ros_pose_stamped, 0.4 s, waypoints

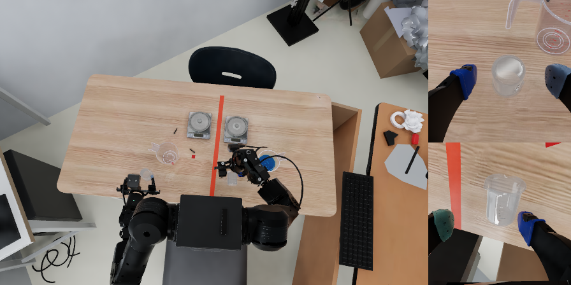R 208 -76 76, -15 18 -97, 14 -97 -20, 65. L 172 281 85, 87 -1 -49, -1 -100 1, 69. Camera -7 -4 1182, 30 0 -96, 5 -100 1
right_pose: {position: {x: 0.2083, y: -0.0755, z: 0.0762}, orientation: {x: -0.990, y: -0.076, z: 0.068, w: 0.098}}
right_gripper: {position: 0.0648}
left_pose: {position: {x: 0.1718, y: 0.2815, z: 0.0855}, orientation: {x: 0.863, y: -0.003, z: 0.505, w: 0.006}}
left_gripper: {position: 0.0690}

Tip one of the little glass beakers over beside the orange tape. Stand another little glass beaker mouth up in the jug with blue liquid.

right_pose: {position: {x: 0.2006, y: -0.0841, z: 0.0693}, orientation: {x: -0.989, y: -0.051, z: 0.107, w: 0.087}}
right_gripper: {position: 0.0635}
left_pose: {position: {x: 0.1718, y: 0.2814, z: 0.0855}, orientation: {x: 0.864, y: -0.004, z: 0.504, w: 0.006}}
left_gripper: {position: 0.0681}
